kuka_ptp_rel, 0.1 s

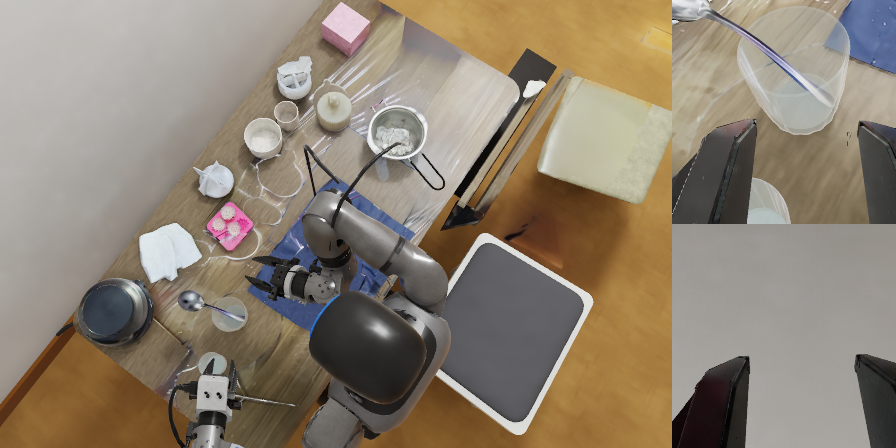R joints -116 -20 143 -38 -87 71 87, 283 -3 187, 89 23 -40, -25 97 1, 32. L joints 3 47 30 -31 -17 34 -69, 229 175 157, 48 -70 -53, -86 -50 -12, 31. Camera 56 49 1202, 14 -20 -97, -82 -57 0

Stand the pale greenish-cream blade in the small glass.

R: PTP_REL {A1 0.26, A2 -1.91, A3 -0.30, A4 -0.86, A5 -0.89, A6 -1.61, A7 -0.74}
R: GRIP(32.3)
L: PTP_REL {A1 -0.61, A2 0.37, A3 -1.19, A4 -0.26, A5 0.22, A6 0.27, A7 0.18}
L: GRIP(29.9)
